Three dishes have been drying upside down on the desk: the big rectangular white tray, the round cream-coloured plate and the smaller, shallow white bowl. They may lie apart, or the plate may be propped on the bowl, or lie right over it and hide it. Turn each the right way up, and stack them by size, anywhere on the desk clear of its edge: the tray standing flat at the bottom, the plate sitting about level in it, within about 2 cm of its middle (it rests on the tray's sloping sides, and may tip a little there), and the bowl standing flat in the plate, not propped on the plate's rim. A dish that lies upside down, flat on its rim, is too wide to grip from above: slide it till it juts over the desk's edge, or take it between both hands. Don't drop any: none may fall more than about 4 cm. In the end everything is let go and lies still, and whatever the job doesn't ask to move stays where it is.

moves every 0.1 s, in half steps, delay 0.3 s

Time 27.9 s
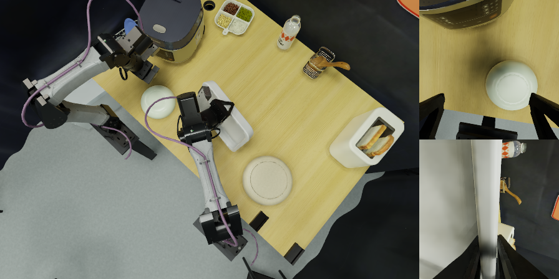C578 R525707324567552553545415527016 L442723367510594532581512442089

R509502510515524546490 L533520438523518511500
R508496515516522539490 L527514452523512511500
R508502517516524539490 L528518451523512511500
R505508517516524542490 L527524449526514514500
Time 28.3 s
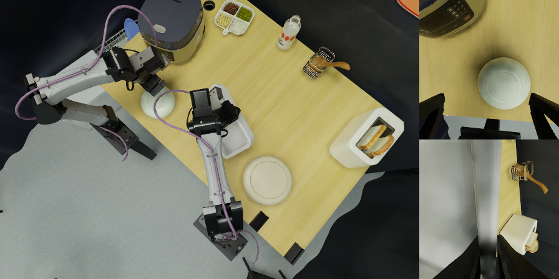C578 R530713321561568541563427527016 L451725357511592538568521430089

R500504521516522539490 L521524454525512513500
R502508523516524539490 L520524447523514511500
R501508526516526539490 L520522447526514509500
R500506527516524536490 L515522451525514510500
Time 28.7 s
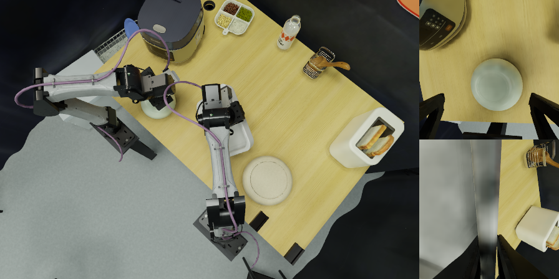C578 R534718320555578531576438520016 L458727347512588547556533424089

R503510530516526536490 L514526444526516509500
R503512530518526538490 L513526443528518507500
R501510531516526536490 L510524445528516507500
R502514533516526536490 L510524440528518507495
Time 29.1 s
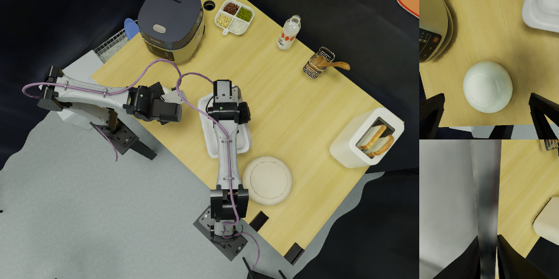C578 R537724320547586523586450511016 L464730337515583554544543421089

R504514534518528538490 L509524441528518504495
R501514534516526536490 L510518442527520503500
R504514537518528538490 L510516440527520503500
R505516539518528538490 L513514437528522502500
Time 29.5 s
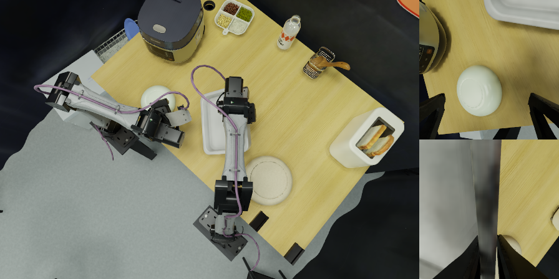C578 R541730320537591516593462499016 L468735325520577561531554422087

R502514538518526535490 L515512438527520500500
R502516538518528535490 L510514437530522500500
R502520541519530536490 L512514438531522502500
R502518544519528534490 L509512444531522502500
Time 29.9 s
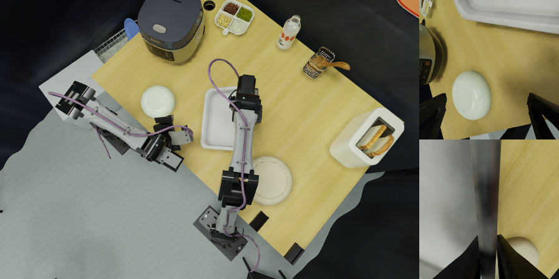C578 R545736321526596510596475486016 L471739313527571566518563425085

R505522547521530535490 L509514444531524502495
R504524550521532535490 L509514444534524502495
R503520551521530532490 L510512448531522502500
R506524554521532532490 L511516447534524502500
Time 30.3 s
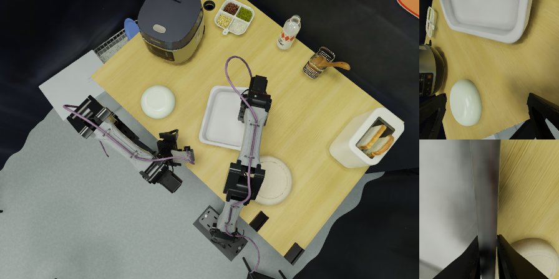C578 R549743321514599506595488473016 L475744301536563569508571430085

R505528557524534532490 L511516447537526502500
R504522555524530530490 L510512454534524502500
R505528557522532531490 L508518449537526502500
R507534558524534532490 L510518448540528502500
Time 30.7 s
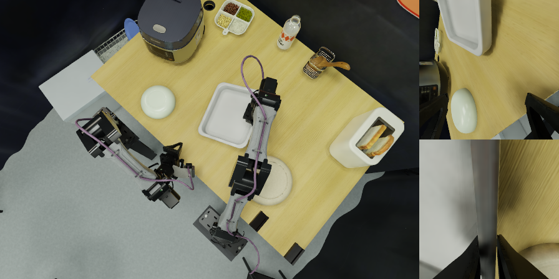C578 R551750322502600504591500459016 L478749290544555571499579439081

R505530557523530528490 L510516454538526503500
R504532550521528527490 L508522452539528505500
R502534544517526525490 L510524451542530505500
R499528538514522522490 L508518458539528505500
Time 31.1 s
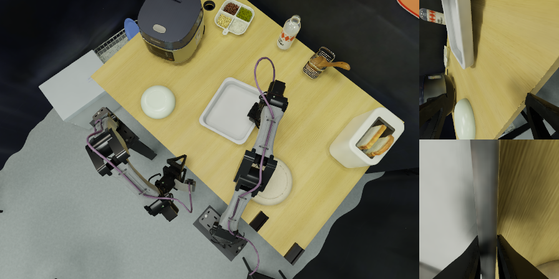C578 R554758325490599508583513446016 L481754280553546571492586450081

R495528531512518519490 L508530458542530505500
R494526527511516515490 L511536458545530505500
R496520522508514512490 L510530464541526504500
R495524518507512510490 L503516479532520503500
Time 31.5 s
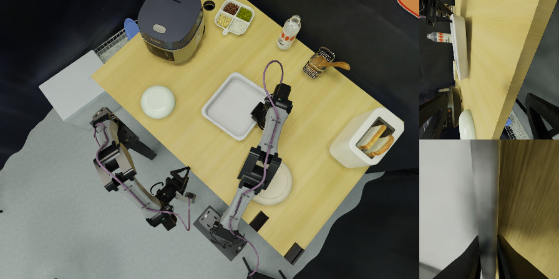C578 R555764328481597513576523439016 L484761271562538569486592463081

R494526514505510509490 L496496496524512503500
R494524511504508507490 L496486501517508501500
R494524508504508507490 L494488503515506502500
R493520507501506507530 L493490504514506504500
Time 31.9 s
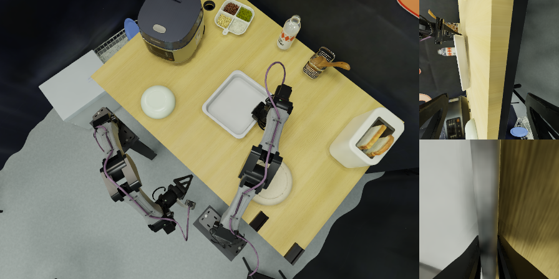C578 R556766330479596516573526437016 L486767266568530567482595476081

R493518507501506507530 L491492505514506504500
R493514507501506504524 L491492505514504504500
R494512505501504504500 L491492505513504502500
R494512505 L491492505513504502500
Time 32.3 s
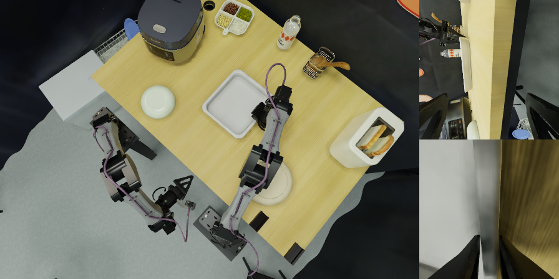C578 R555767331478596518572528437033 L486766265569528566482596478081

R494512505 L491492505513504502500
R497494503501502504511 L491492505513504502500
R501478499501502504511 L491492505513504502500
R509450492500502503516 L491494505511504503500
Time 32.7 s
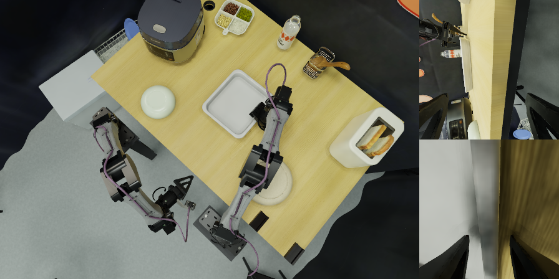C578 R555768331478596518571529436044 L486766265570528566482596478081

R515424489503502503511 L493498504508502503500
R514420498507502502506 L493502504505500503500
R513410494508504500500 L496502504
R512396486508508500500 L496504504
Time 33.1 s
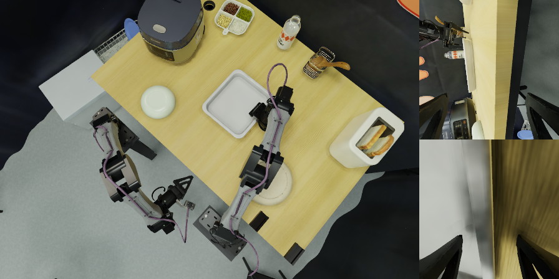C578 R556766329477596516570528434062 L486765265570526566481596482081

R515380484511510498500 L497504503
R524378473512518495500 L499504501
R529388458510524496500
R528406448507530496500 L499504501
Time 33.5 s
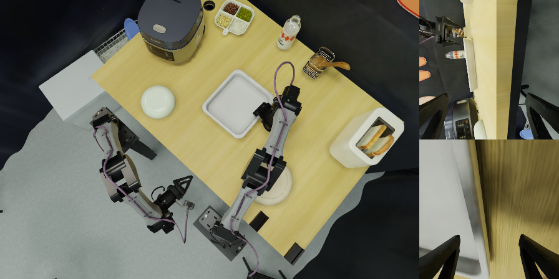C578 R559758326477596514568526431065 L485765266570526566480597483081

R529434434501534499507 L499504501
R529456428499536499507
R527468438500534497500
R531480442500534494506
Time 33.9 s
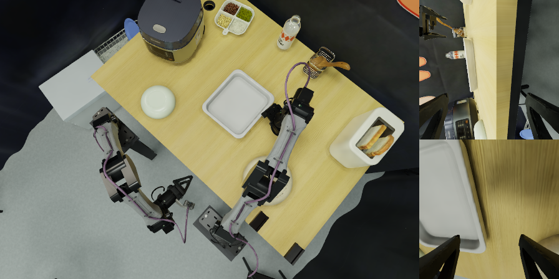C578 R565744318481596518560526425066 L485765266570526566480597483081

R538490447500534492506
R539494454502532490500
R545502454502532490506
R548508454501532489506
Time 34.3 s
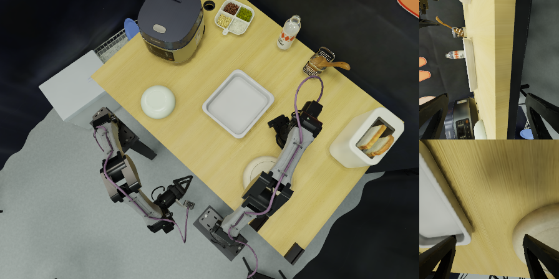C578 R569743305484598514547520414075 L485765266570526567480597484081

R548512454501532489500
R549514453499532487507
R551514452501532486507
R554510452499532484500
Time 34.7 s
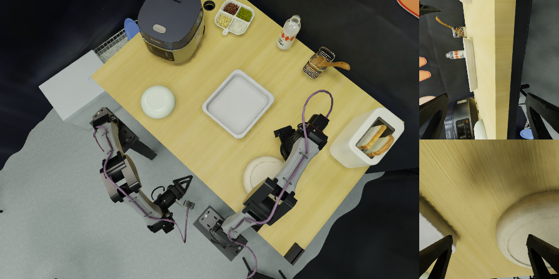C578 R576747294487599510533513406082 L485765266570526567480597484081

R552506448501534483500
R553500445501534483500
R545496446502532485500
R546492443502534482500
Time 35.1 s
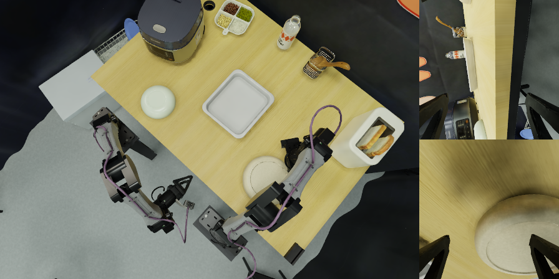C578 R582753283491600504518506402088 L485765266570526567480597484081

R540492443502534482500
R535492447504532483500
R528488472505522485500
R528490480505518485500
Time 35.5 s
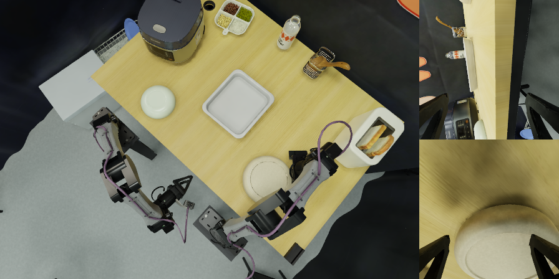C578 R588755271495600501501501400088 L485765266570526567480597484081

R525492483505516485500
R522494480505516488500
R524492481505516488500
R523490487505514488500
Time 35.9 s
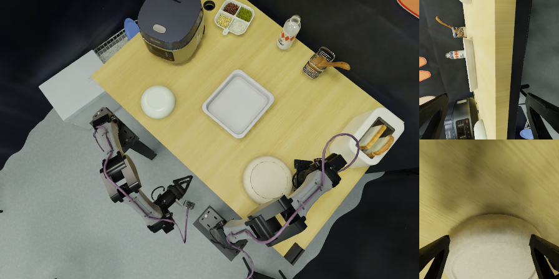C578 R591756263499600499490499401088 L485765266570526567480597484081

R519490491505512488500
R516490494505510488500
R516488494505510488500
R517488492505510488500
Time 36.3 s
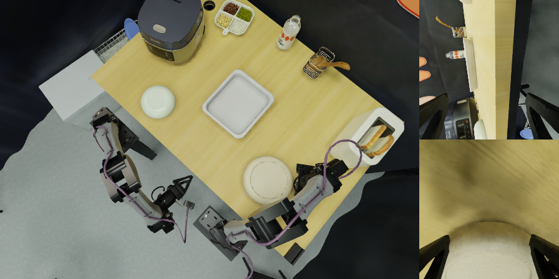C578 R593758259500600497484497401088 L485765266570526567480597484081

R517486495506510489500
R514486501506508489500
R511484506506504489500
R508484509508504490500
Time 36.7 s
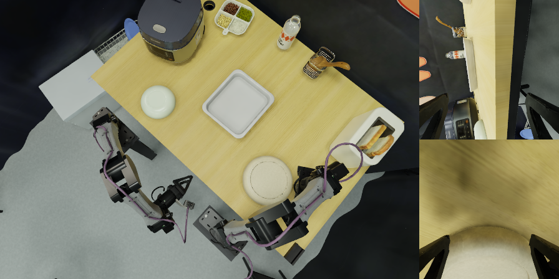C578 R594759256501600496480496402088 L485765266570526567480597484081

R508484509506502492500
R509484510508502490500
R509484510508502490500
R508484509506502492500
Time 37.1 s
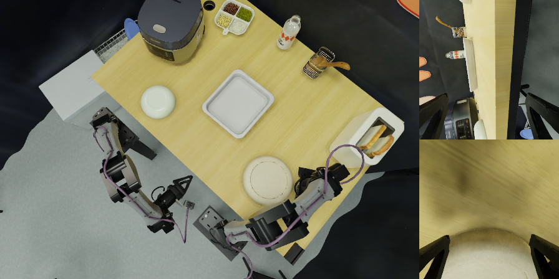C578 R595759255502600496479496402088 L485765266570526567480597484081

R508484509506502492500
R508484509506502492500
R508484509506502492500
R508484509506502492500
R508486509506502492500
R505490509505502493500
R503498506
R500502503
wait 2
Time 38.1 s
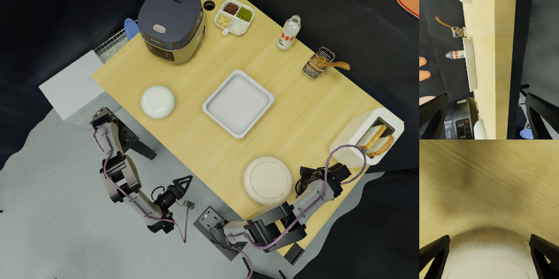C578 R596756256505600498478499402088 L485765266570526567480597484081

hold
R497502503
hold
hold
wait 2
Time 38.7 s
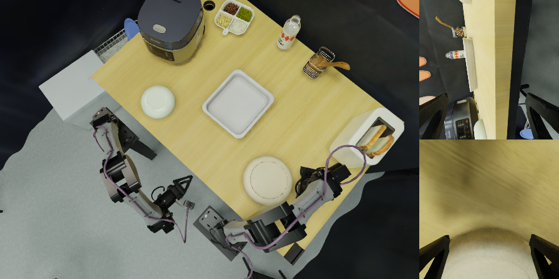C578 R596757256505600498477499403088 L485765266570526567480597484081

R499530501
R499560501
R499558501
R485552511
R472548517
R442540522
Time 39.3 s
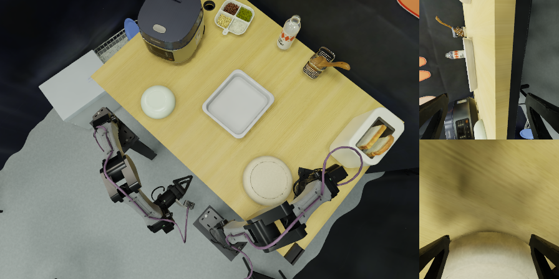C578 R595760255506600498477499403088 L485765266570526567480597484081

R426524526
R422506530
R419498527
R419500524
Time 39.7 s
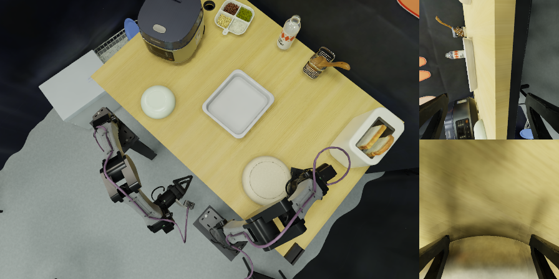C578 R588767257505600497478498403088 L485765266570526567480597484081

R418502522
R415504522
R414504521
R414504521499506501500
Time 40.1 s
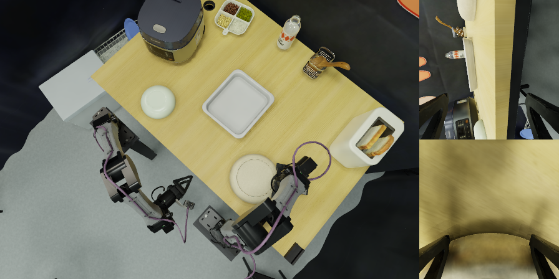C578 R575767261506600498479500402088 L485765266570526567480597484081

R413504519500506503500
R413504519500508503500
R413504517499508501500
R411502518499508501500
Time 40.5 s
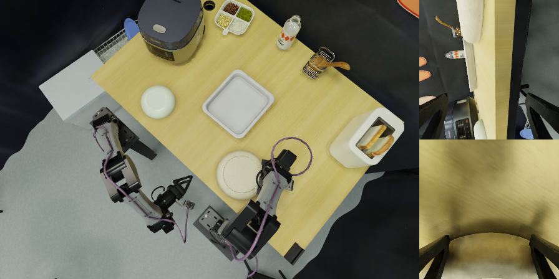C578 R561767265507600499480500402088 L485765266570526567480597484081

R411502515497508503500
R417504513497508503500
R427504506496510504500
R439504501494510503500
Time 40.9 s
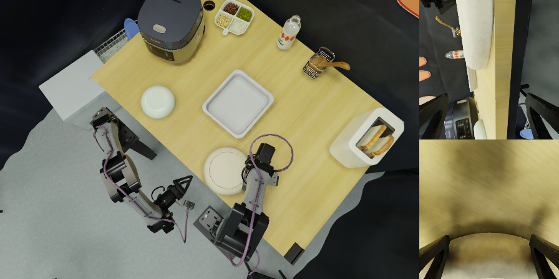C578 R547767269507600500481501402088 L485765266570526567480597484081

R459504494494508503500
R466504493494506503500
R469504493494506503500
R468504494494504503500
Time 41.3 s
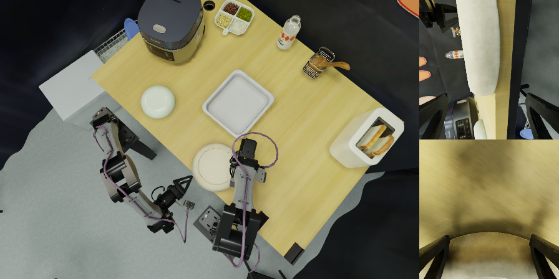C578 R536767272507600501480502402088 L485765266570526567480597484081

R469504493494502503500
R474504491493502504500
R475504493491502502500
R475504493491500502500
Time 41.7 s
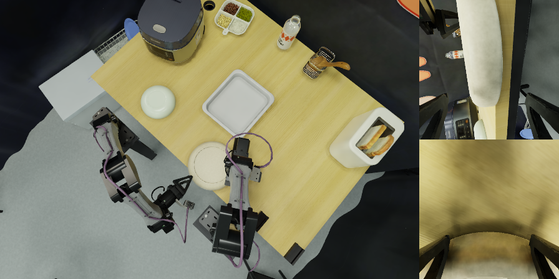C578 R532767273507600501478503403088 L485765266570526567480597484081

R473504494491500502500
R481504493491500502500
R488504492491500502500
R493504493494500503500
